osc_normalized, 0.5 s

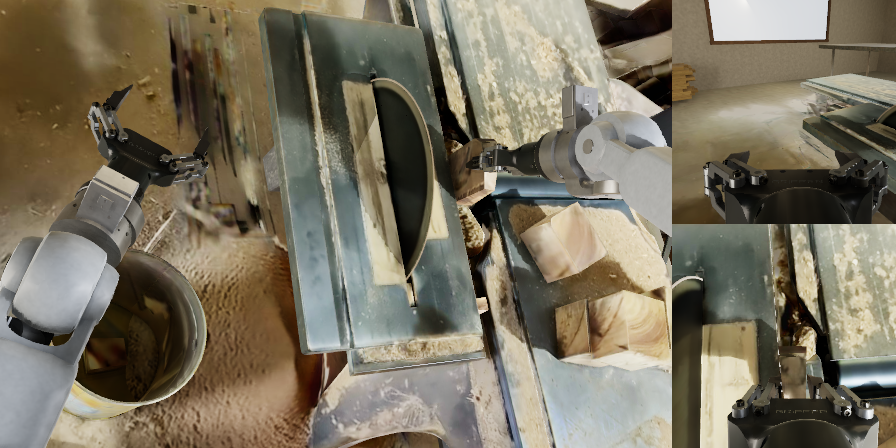R 670 -284 54, 33 6 -94, 26 -96 3, 31. L 537 205 103, 95 -17 -27, -17 -98 0, 102. Camera 80 244 860, 42 -32 -85, 16 -89 42

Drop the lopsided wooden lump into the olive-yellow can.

[0.014, -0.015, 0.357, 0.000, -0.003, 0.000, 1.00, 0.000, 0.000, 0.000, 0.000, 0.000, 0.000, -1.00]
